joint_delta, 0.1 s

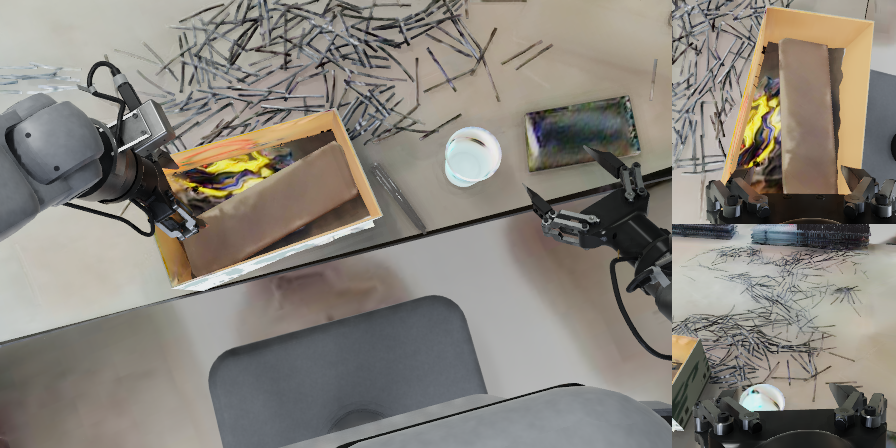R joints -128 62 68 137 35 -23 -20, 303 -308 235, 79 25 -57, 29 -96 -2, 88. L joints 118 59 -54 -107 -86 20 23, 395 134 178, -3 -28 -96, -97 -24 10, 87. Camera 152 7 1199, 16 -4 -99, -25 -97 0

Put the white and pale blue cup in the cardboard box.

L471463540503540482538501
